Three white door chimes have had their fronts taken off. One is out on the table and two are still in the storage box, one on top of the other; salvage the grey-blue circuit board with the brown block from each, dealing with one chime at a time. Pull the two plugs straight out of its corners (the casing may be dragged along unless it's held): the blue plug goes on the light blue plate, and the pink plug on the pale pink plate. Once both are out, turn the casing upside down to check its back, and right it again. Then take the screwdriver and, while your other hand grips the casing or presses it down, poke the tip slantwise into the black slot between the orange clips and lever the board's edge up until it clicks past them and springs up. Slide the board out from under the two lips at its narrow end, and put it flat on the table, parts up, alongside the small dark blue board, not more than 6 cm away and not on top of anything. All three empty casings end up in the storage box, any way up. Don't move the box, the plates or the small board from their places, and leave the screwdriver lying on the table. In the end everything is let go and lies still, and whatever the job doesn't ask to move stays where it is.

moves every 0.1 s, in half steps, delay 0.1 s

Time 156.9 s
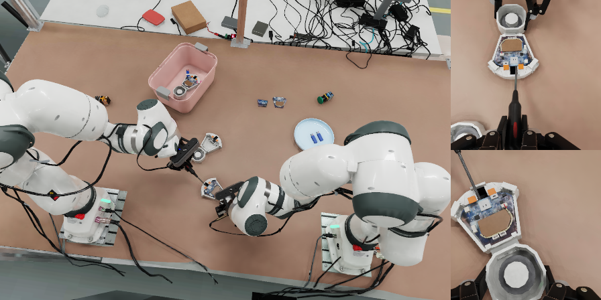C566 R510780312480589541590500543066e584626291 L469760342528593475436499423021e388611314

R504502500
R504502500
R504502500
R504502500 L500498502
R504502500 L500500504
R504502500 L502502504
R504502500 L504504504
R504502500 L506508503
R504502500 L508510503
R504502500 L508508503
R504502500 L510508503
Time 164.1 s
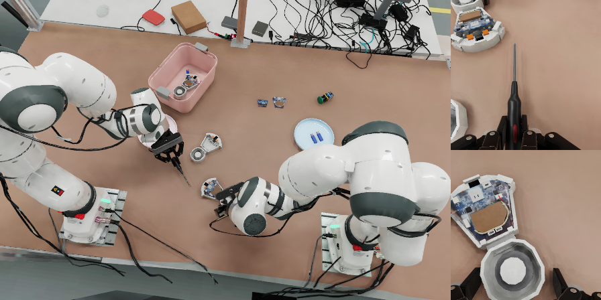C566 R511781311483591539591499542086e584626291 L454773351528584454414501449021e393617335

R437386472481482492500 L491522509
R425406473477472488500 L491516509
R440432486483474490500 L491514509
R433454494480466484500 L491512507
R448474523478460478500 L489512507
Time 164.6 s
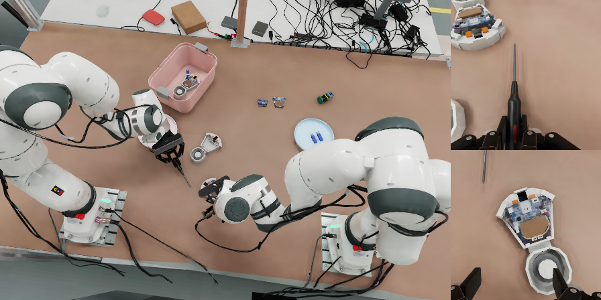C566 R499768305485596524585500552086e589623292 L454775351528584454414500449021e395619337

R458484526480466482500 L489512507
R460494548476460480500 L489512507e495504515
R484502568476460480500 L490510505e493504515
R500504584474458478500 L492508503
R507500576480468484500 L498504498500498502525
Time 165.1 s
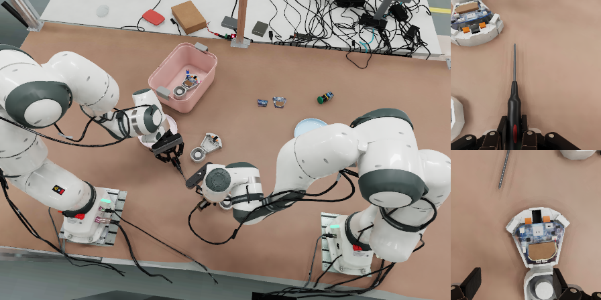C566 R494767313494599509571498571086e588626300 L453776353526585454413501451021e394619338

R508496560485476487500 L502500496500498502525
R502490524489486493500 L504498496500498502525
R496486498491490495500 L502498496500498502515
R493482487494492497500 L500482498
R495480486496494498500 L498466500
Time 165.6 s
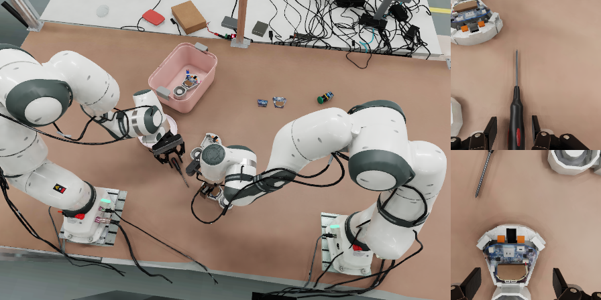C566 R496769324500600502563499577086e588629309 L453777352526585454413500451046e394619339

R495480490496494498500 L496430502
R495480494496496498500 L496396500
R498482496 L496386500
R500486500 L492392499
R502490502 L487422493
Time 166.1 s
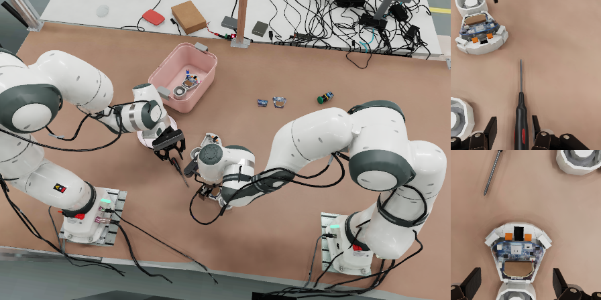C566 R495768322500600500562500579086e588629309 L455768353526585454413499450046e391616333

R504494502 L481454488
R506496501 L479476486
R504496500 L479486486
R504496500 L483486488
R504496500 L485486489
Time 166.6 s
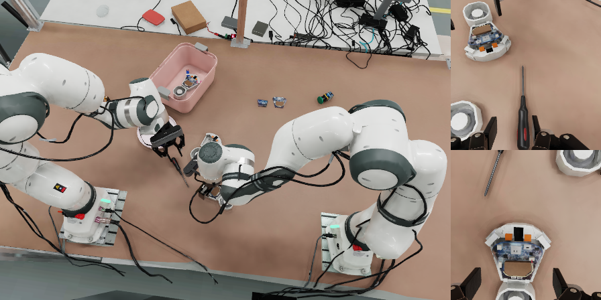C566 R495767323500600500561500579086e588629309 L455762353526585455413500450046e388613326

R504496500 L487484491
R504498500 L489486495
R504498498 L492488497
R504500498 L496494498
R504500498
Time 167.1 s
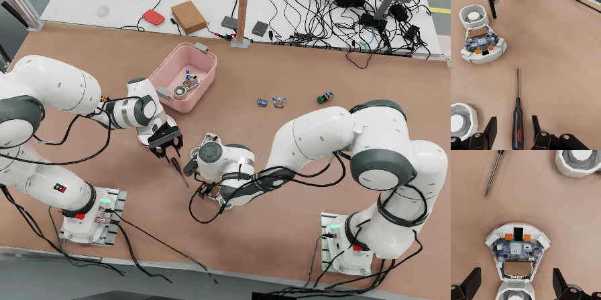C566 R495767323500600500562500579086e589629309 L453760352526585455413500450046e386612324

R504502498
R504502498 L504504502
R504502498 L504504502
L506504499
L506504499
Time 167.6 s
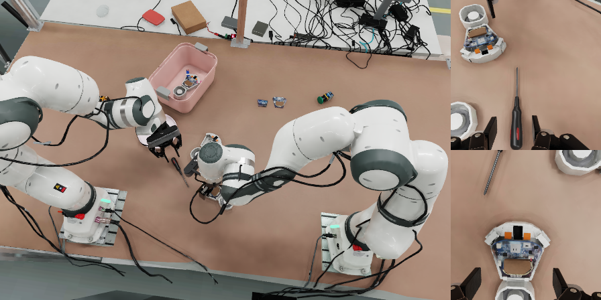C566 R496767323501600500561500579086e589628309 L452759352526586455413500450046e386612323

L506504499
L506504499
L506504499
L506504499
L506504501
L504504502
L504504502
L504504502
L504502504
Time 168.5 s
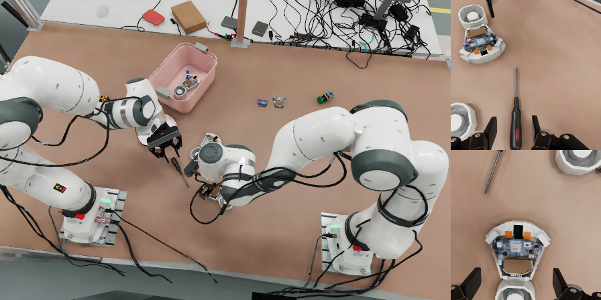C566 R496767322500600500561500579086e589628308 L452760352526585455413500450046e386612323

L506500503
L506500503
L504500502
hold
hold
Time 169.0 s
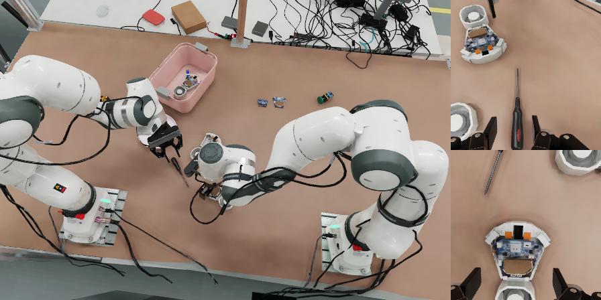C566 R496767323500600500561500579086e589628308 L453760352526585454413500450046e386612324

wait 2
R498504500
R496510500500504500500
R494520499
R492530499500506500500
R492542497
R490550499498504500500
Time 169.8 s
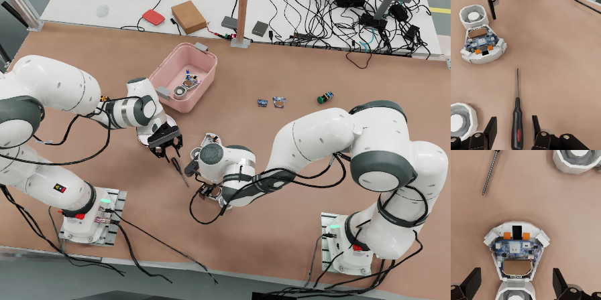C566 R496768323500600500563500577086e588629308 L453760352526585454413500450046e386612324

R490554499
R490552503
R488544505
R488536505
R486526505
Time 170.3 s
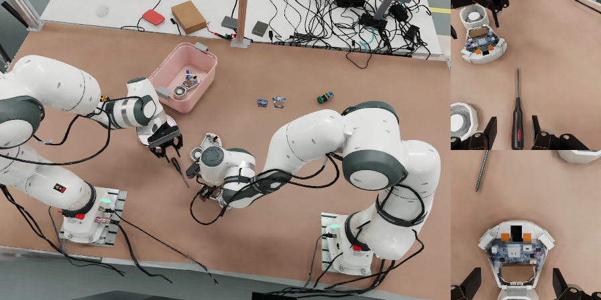C566 R496774322500600499565501576086e586631309 L453760352526585455413500450046e386612324

R485518507
R485516507
R485514507
R485514507
R486512505
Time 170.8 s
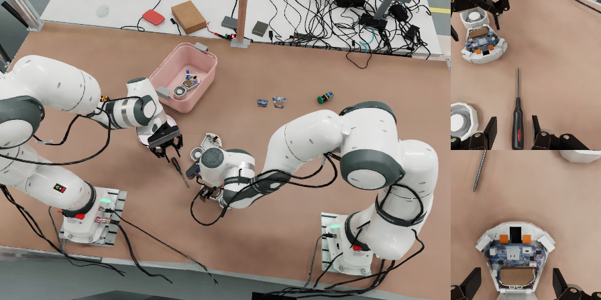C566 R496775322500600500565500576086e585632310 L453760352526585455413500450046e386612324

R490508503
R496504500
R500500500500500500460
R502496500502500500460
R504494500502500500460
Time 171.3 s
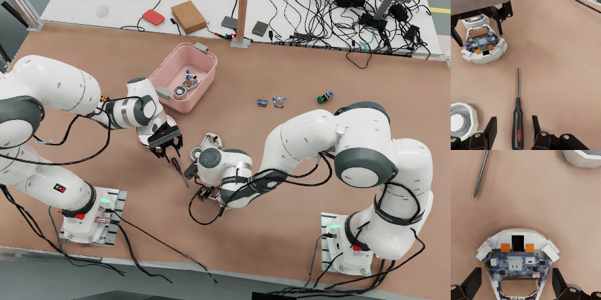C566 R494777323500600500564500576078e583634311 L453760352526585455413500450046e386612324

R506498495500500498460
R508500495500500498460
R508500495500500498460
R508498497
R508498497
R508498497
R506498497
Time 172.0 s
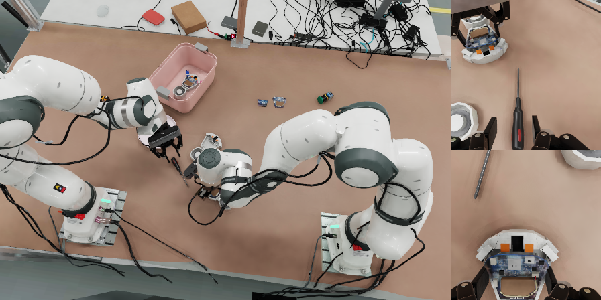C566 R494777323500600500564500576070e583634311 L453760352526585455413500450046e386612324

R506498497
R504498500
R504498500
R502496502
R500496504
R497494506
R493488509
R489482511
R487476513
R485472513
R485470513
R485470509
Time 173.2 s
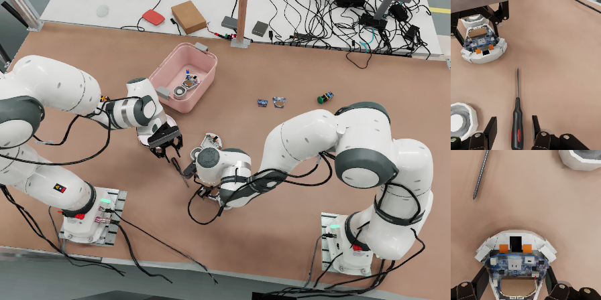C566 R494776323501600501565499576070e583634311 L453760352526585455413500450046e386612324

R487474507
R488478505
R490482503
R490486503
R490488503
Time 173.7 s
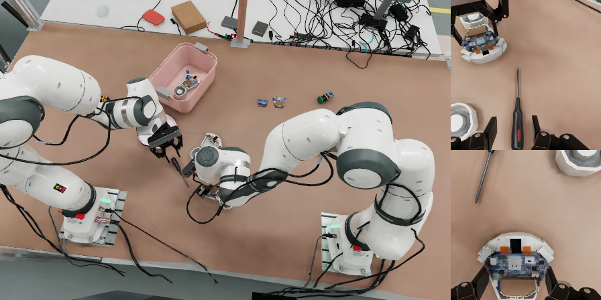C566 R493774324501600501565498576070e584633311 L453760352526585455413500450046e386612324

R494492503
R496496502
hold
hold
hold
